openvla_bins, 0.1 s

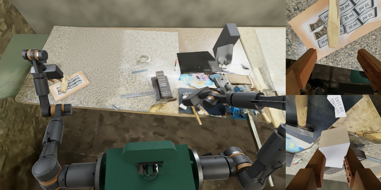R 278 22 989, -27 11 96, -80 52 -29, 16. L -561 -94 1014, 0 37 93, 100 -9 4, 44. Camera 996, 0 -48 -88

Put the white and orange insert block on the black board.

151 134 130 127 131 133 37 128 128 128 128 128 128 155
